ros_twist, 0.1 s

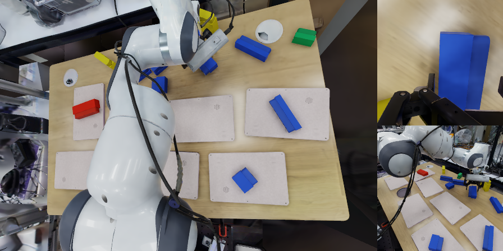R 780 -29 38, 0 -1 -100, -67 75 -1, 81. Camera 459 -199 700, 9 28 -95, 7 -96 -28

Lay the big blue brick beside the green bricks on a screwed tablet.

twist: {linear: {x: 0.002, y: 0.002, z: -0.023}, angular: {x: 0.00, y: 0.00, z: 0.00}}
gripper: {position: 0.081}
